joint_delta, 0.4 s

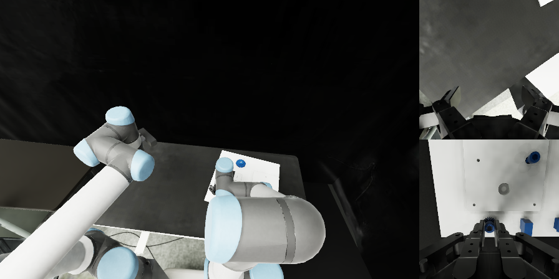R joints -179 -88 139 -140 -90 17, 359 -109 38, 0 0 -100, -27 -96 0, 13. L joints -204 -117 115 -90 -89 18, 336 247 307, 3 0 -100, -68 -74 -2, 85. Camera -127 -43 964, 70 1 -71, 3 -100 3

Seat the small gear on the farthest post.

R500472485543500500488
